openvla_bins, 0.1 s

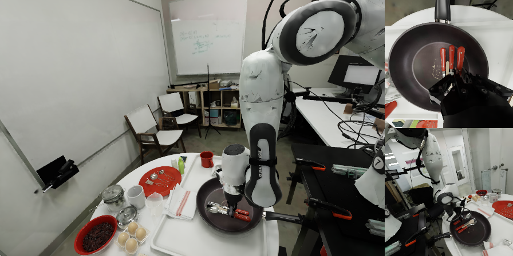R 176 372 690, 12 88 45, -37 46 -81, 15. Camera 712, -8 -90 -44

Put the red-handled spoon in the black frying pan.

128 131 129 128 129 129 0
